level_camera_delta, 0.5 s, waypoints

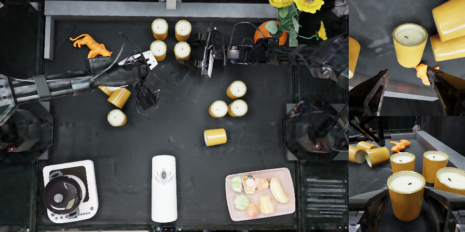R 43 817 266, -95 29 14, 15 2 99, 48. L -122 777 203, -20 93 31, -85 -1 -52, 54. Camera 856, 3 100 7, 100 -3 0

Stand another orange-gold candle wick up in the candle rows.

R498494503502500502462 L502499498500500500501
